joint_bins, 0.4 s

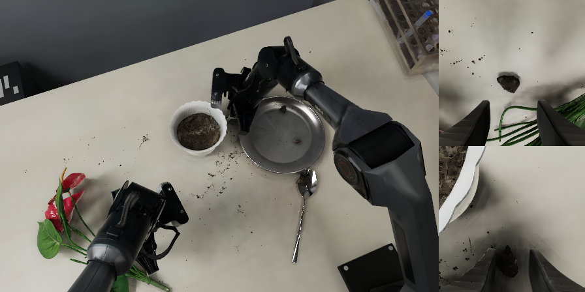R joints 14 141 -112 24 59 -68, 507 -168 16, 14 32 -94, 90 -43 -1, 29. L joints -29 114 -76 12 66 40, 302 130 54, 2 28 -96, -99 -13 -5, 41. Camera 155 4 749, 36 -14 -92, -37 -93 0

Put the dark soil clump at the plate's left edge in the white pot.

128 128 127 128 129 129 78 128 128 128 128 128 128 106
